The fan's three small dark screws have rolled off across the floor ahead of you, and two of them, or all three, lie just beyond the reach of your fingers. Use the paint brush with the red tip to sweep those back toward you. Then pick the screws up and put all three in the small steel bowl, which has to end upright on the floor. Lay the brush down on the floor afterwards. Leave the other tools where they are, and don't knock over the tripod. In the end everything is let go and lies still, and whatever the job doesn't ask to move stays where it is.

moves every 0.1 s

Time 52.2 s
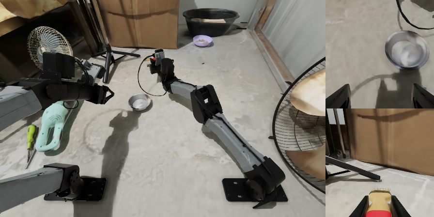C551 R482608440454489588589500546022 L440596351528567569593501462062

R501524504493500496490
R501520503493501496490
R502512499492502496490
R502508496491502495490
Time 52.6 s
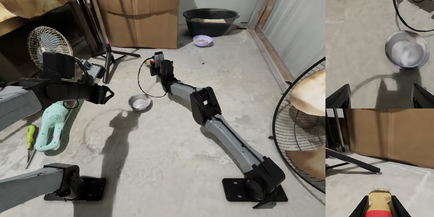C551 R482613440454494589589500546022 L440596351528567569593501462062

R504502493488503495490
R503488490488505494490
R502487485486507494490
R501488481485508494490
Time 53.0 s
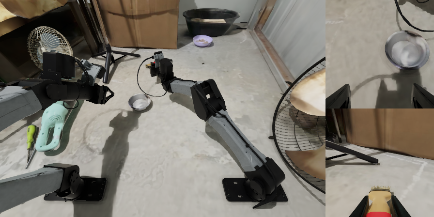C551 R482613437458504591591499542022 L440596351528567569593501462062

R502490475485509495490
R504493471485510495490
R509495464486510495490
R513497460487509495490
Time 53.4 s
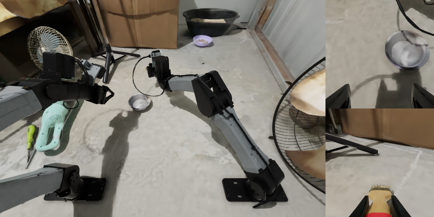C551 R482610427464515592593500536022 L440596351528567569593501462062

R518499456488507496490
R520500455488506496490
R517501469491505497490
R517501468491504497490
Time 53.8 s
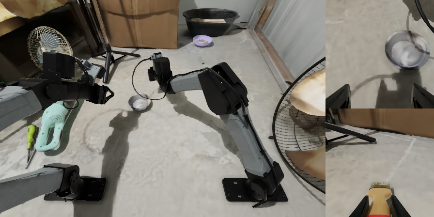C551 R485609415468523592595501532022 L440596351528567569593501462062

R517503464491504497490
R516503468492503497490
R515502464491503496490
R516503461490504496490
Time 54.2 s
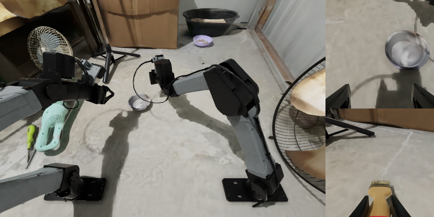C551 R488609408470527592595501531022 L440596351528567569593501462062

R516503466491503496490
R516503463490503496490
R518504460490504496490
R518504466491504496490
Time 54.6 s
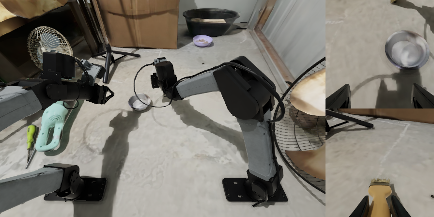C551 R491608397472533590596502529022 L440596351528567569593501462062

R515495471493503496490
R513486477494503496490
R515467488497503497490
R514450498500503498490
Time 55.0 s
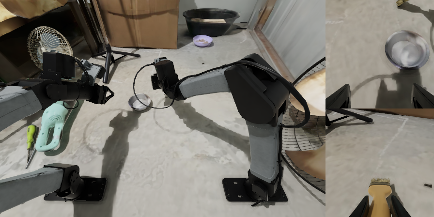C551 R492604392474537589596501528022 L440596351528567569593501462062

R525451508502505499490
R536455514503506500490
R541468512502506499490
R547480512500506498490
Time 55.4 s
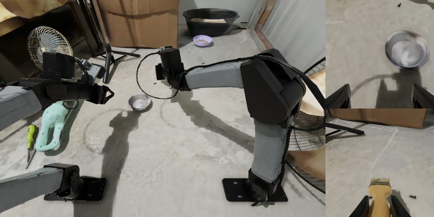C551 R500594397478534591597502522022 L440596351528567569593501462062

R546487509500504498490
R546490507499503498490
R538492503499502498490
R537490504500502498490
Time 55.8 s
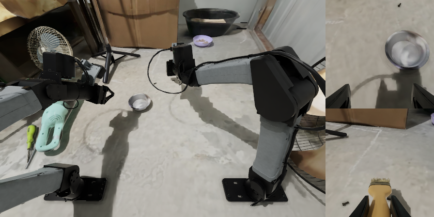C551 R513594402484535592599501516022 L440596351528567569593501462062

R538490503500502498490
R544490505500502498490
R537488503
R538488504500502499490
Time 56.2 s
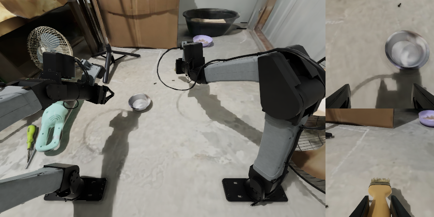C551 R525594405489536593599501512022 L440596351528567569593501462062

R538488504500502499490
R542489505500502499490
R534489502
R537490502500502499490
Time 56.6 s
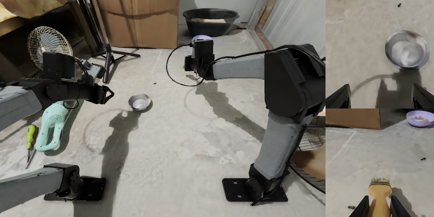C551 R536594410493536593600501507022 L440596351528567569593501462062

R537490502500502499490
R542490504500502499490
R534490502
R534490502500501498490
